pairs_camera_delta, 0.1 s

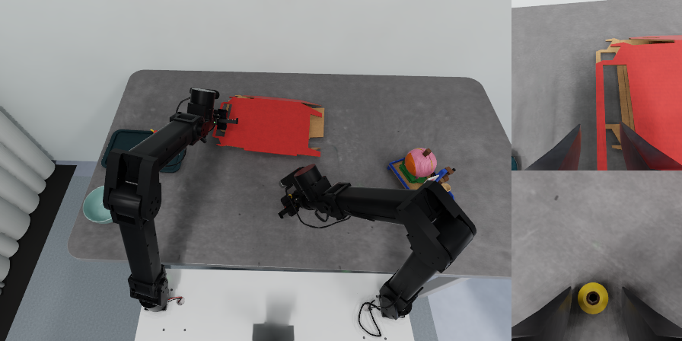R 110 85 957, -33 5 94, 80 -51 31, 37. L -130 -172 987, 11 -29 95, 99 12 -7, 28. Camera 872, -1 -53 -85

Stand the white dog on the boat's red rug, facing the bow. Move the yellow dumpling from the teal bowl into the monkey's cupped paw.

R: position x=-2 y=-2 z=+0 rotation rx=+0.0 ry=-0.1 rz=-0.1 grip=-28 | L: position x=+0 y=+0 z=+0 rotation rx=-0.1 ry=+0.0 rz=+0.0 grip=-1
